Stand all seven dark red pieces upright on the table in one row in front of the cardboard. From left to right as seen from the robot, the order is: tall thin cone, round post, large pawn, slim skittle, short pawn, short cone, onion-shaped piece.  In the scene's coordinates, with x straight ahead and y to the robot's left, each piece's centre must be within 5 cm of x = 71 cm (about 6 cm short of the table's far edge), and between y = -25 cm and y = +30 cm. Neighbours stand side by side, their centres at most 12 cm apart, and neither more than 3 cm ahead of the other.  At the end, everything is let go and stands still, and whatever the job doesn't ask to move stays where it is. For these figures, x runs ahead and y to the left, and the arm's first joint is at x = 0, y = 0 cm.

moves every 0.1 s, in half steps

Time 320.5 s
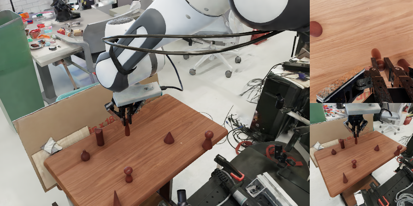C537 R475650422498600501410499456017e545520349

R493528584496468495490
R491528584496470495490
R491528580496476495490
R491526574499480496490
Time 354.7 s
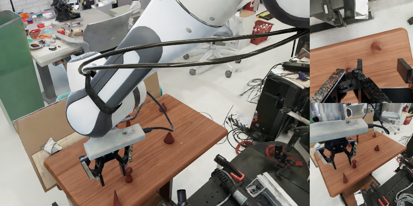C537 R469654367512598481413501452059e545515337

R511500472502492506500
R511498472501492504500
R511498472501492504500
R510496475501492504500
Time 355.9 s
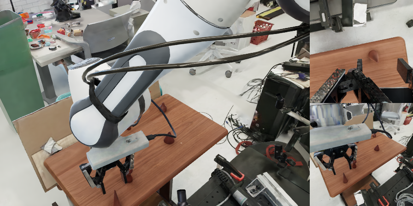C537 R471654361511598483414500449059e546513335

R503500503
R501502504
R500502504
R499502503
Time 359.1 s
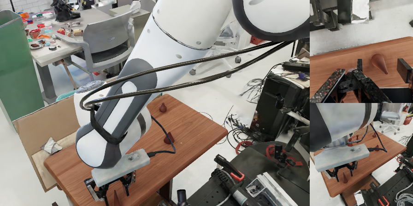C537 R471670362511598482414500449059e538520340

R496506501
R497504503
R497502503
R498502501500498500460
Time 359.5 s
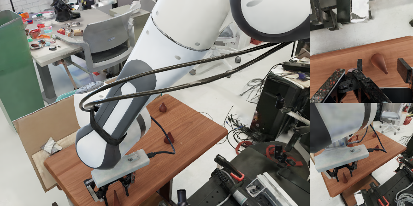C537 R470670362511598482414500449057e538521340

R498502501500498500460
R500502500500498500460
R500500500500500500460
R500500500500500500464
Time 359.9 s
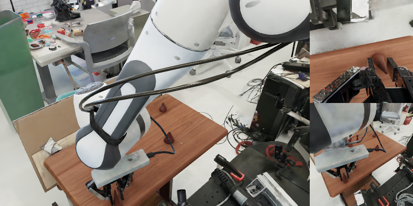C537 R470671362511598482415500448023e538521340

R500500500500500500473
R500500500500500500483
R500500500500500500485
R500500500500500500485
R498488505500500500485
R495476510
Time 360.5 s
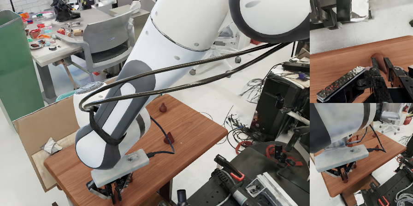C537 R470670362510598483415500448016e538521340

R484456532500494500490
R476438550499488498490
R467416577499472496490
R457400597499460496490
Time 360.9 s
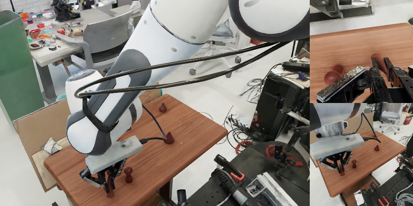C537 R465665368510598484418499443016e538521341

R454398605499452496490
R453404603499450496490
R458424588498452494490
R460442577498454494490
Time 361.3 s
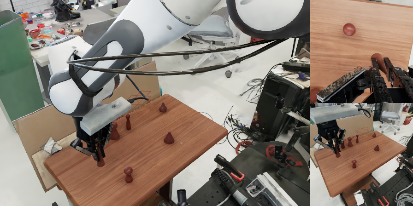C537 R457649385514598489437500422016e539522344

R460460570496456495490
R458470571496458495490
R455476574496458495490
R454482577496460495490
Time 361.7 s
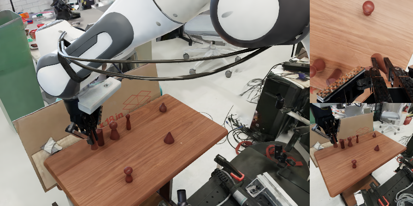C537 R452644395516598492453501412016e536526347

R452488578496460495490
R450494578496460495490
R448508577497462497490
R447518575497462497490
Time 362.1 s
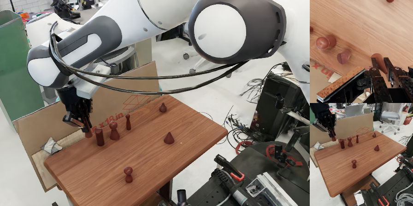C537 R446642407518598496473501404016e531534352

R454540564497464497490
R459558556497466497490
R471574536495468498490
R479582523495472498490
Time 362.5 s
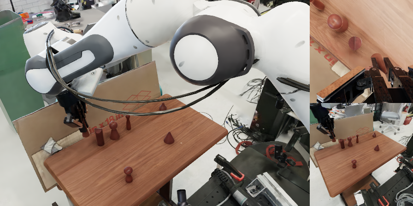C537 R441650415520598500491502400016e525546356

R485558512496480500490
R486550507498486501490
R485542506499488503490
R486528503499492503490
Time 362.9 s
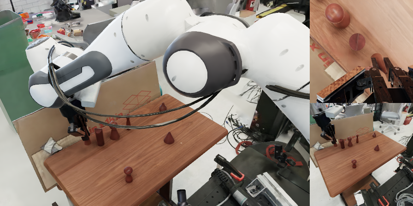C537 R441660416522598500500500400016e523553358

R486528503
R488528502
R489526504
R489524504
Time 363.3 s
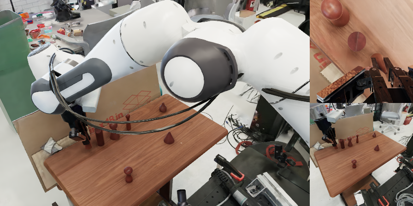C537 R440665416522598500502500400016e522556359

R489520504
R489518504
R489516504
R489512504
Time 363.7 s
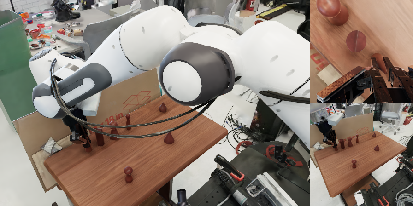C537 R440669416522598500502500400016e522558359

R489510504
R489508504
R491504503
R491502503
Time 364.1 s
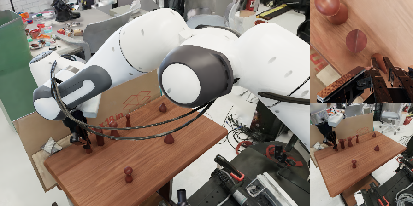C537 R440670416522598500502500400016e521559359

R491500503
R491500503
R491500503
R491500503
R493500503
R494500502
R496500501501500502520
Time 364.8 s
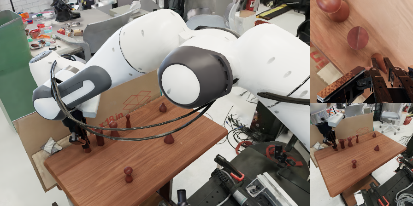C537 R439670417521598500502500400016e521560359

R498500501500500500520
R499500498500500500520
R501500497500500500511
hold
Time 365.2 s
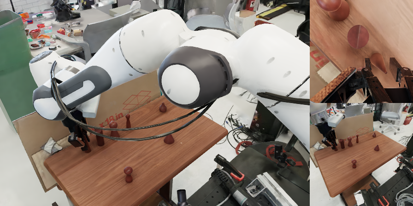C537 R439671417520598500502500400036e521560359

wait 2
R502480499
R502460499
R502422499
R505386496
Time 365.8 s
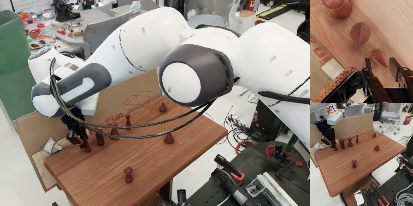C537 R438668418519598501502501400035e522559359

R533362475500512500532
R561350452498524501532
R586394432499538503530
R603442417497548503521
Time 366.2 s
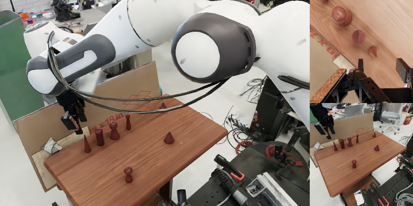C537 R440649416516599502493503400060e527544356

R608488413498554505512
R610514412500558506500
R608524417501562508500
R605520422503562509500
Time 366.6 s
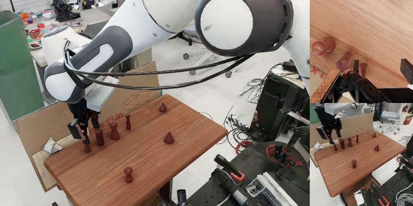C537 R450652406512599499468503405068e534531353

R603516427503562509500
R604512429504562511500
R602512430504562511500
R602512430503560509500
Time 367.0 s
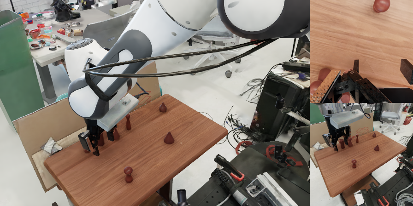C537 R459656399506600498446502416068e539524349

R583502443502546506500
R577500448502540506500
R566498454502534506500
R563498457501532504500
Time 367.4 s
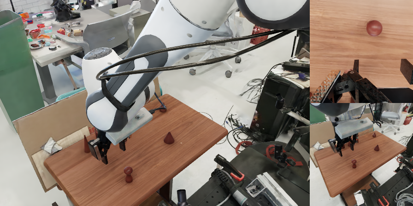C537 R467659393502600499432501427068e543519346

R558498461501528504500
R552496468501522502500
R547494472501518502500
R544494475500516500500
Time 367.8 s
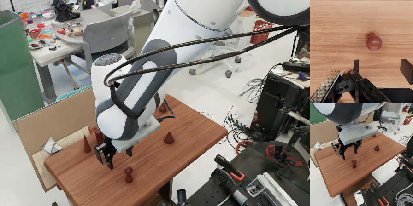C537 R472661389501600499426500433068e545517344

R540494476500514500500
R538494477500512500500
R537494478500512500500
R535492480500512500500
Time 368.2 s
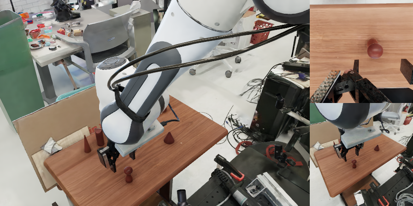C537 R474662387501600499425500434068e546516343

R532490484500512500500
R529488487500512500500
R526488488500510500500
R524488489500510500500
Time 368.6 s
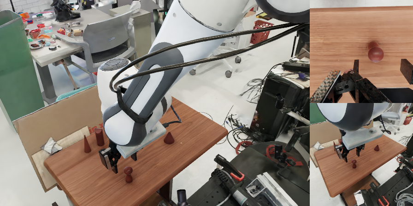C537 R475662386500600499425500434068e547516342

R522488490500510500500
R522488492500510500500
R519488493500508500500
R512490493
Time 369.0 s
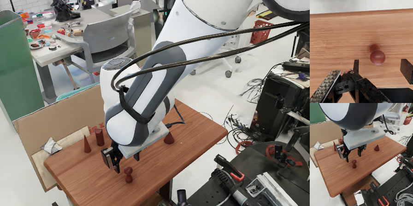C537 R477661385501600499423500437068e547514341

R507494495
hold
hold
R499504503
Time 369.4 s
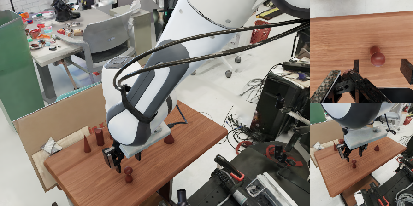C537 R478660384500600500422500438068e549513340

R497504503
R497504503
R497504503
R497504503
R497504503
R497504503
R497504503
R497504503
R497504503
R497504503
R497502503
R497502503
hold
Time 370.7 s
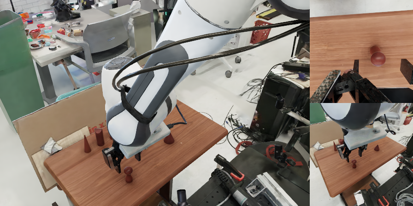C537 R478661385500600500422500438068e548514340

hold
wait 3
R502512499
R500522500
R500528500
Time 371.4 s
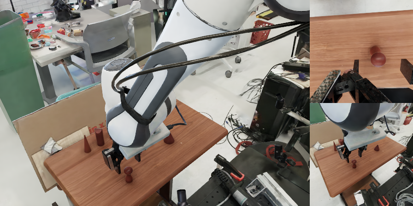C537 R478662385501600499422500438068e547515341

R498530501
R499526503
R497522503
R497520503
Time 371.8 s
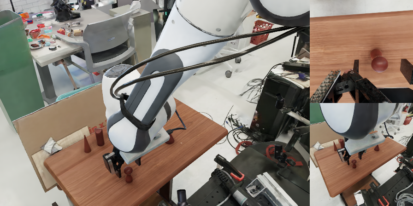C537 R478666385501600499422500438068e545516342

R499520503
R499516503
R499512503
R499506503
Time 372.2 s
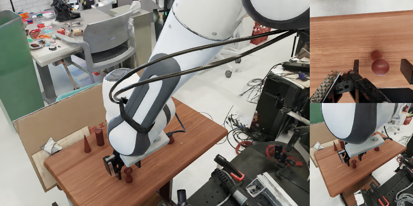C537 R478668384501600499422500438068e544518343

hold
hold
R501500502501498502460
R501500502500498500460
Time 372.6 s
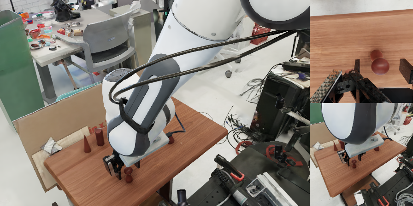C537 R477669385500600499422500438061e543518343

R503500501500498500460
R502500499500498500460
R502500499500498500460
R502500499500500500464
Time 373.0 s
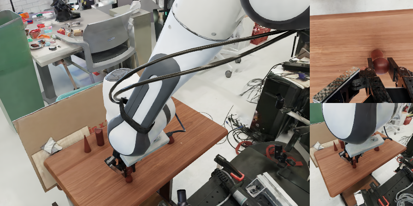C537 R478669385500600499422500437028e544518343

R502500499500500500472
R502500499500500500473
R502488506500500500473
R502476510
R504454535500506500490
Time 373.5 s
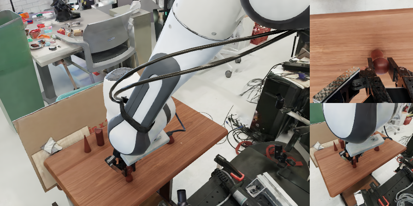C537 R478668386500600499422500437028e544518343

R506434557500512500490
R513414587499526498490
R519400608497538497490
R517410603497544497490
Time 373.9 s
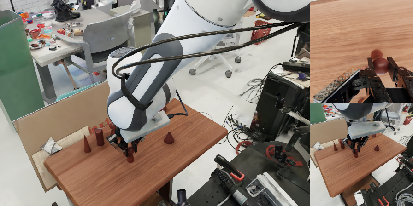C537 R479658401499600501416500446028e548516345

R514426589497544497490
R508448574495542498490
R506464566495542498490
R505474571495544498490
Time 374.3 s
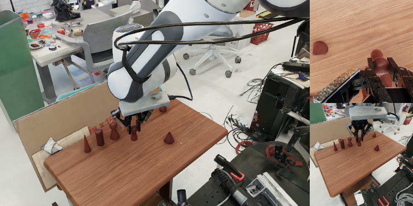C537 R482650415499600502407500463028e550516347

R503484576495544498490
R500494581495544498490
R498500582495544498490
R497502584495544498490
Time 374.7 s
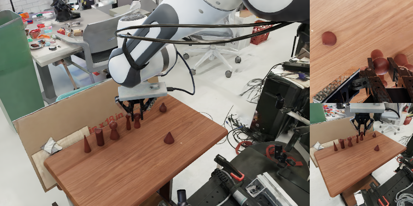C537 R484649428499600502402500482028e549518351

R497502584495544498490
R497502584493542498490
R495502585493542498490
R495508585493540498490
